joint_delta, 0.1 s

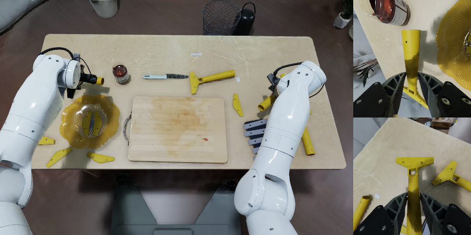R joints -48 -90 110 -65 59 59 -72, 581 -340 81, 36 -18 -92, -72 -68 -15, 25. L joints 37 -47 -40 -64 41 10 -63, 600 385 84, 45 18 -87, -89 12 -44, 24. Camera 154 11 851, 38 1 -93, 6 -100 2

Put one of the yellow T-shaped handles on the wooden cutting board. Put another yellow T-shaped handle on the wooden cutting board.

R458606325451791498359490 L510526505444486459475490
